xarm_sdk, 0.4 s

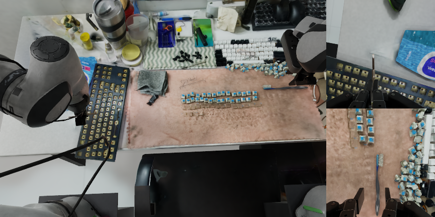R 414 -340 92, 0 2 -100, 100 0 0, 38. L 320 344 76, -2 13 -99, 99 16 0, 5. Camera 49 96 811, 35 -1 -94, -4 -100 -1
right.set_servo_cartesian([413.9, -340.5, 92.4, -179.7, -1.0, 89.9])
right.set_gripper_position(363)
left.set_servo_cartesian([320.0, 344.3, 76.4, 179.8, -7.5, 99.4])
left.set_gripper_position(44)

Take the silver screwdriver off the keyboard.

right.set_servo_cartesian([399.8, -230.1, 96.3, -179.9, -4.8, 87.2])
right.set_gripper_position(491)
left.set_servo_cartesian([291.0, 451.2, 60.3, 180.2, 0.3, 99.3])
left.set_gripper_position(0)
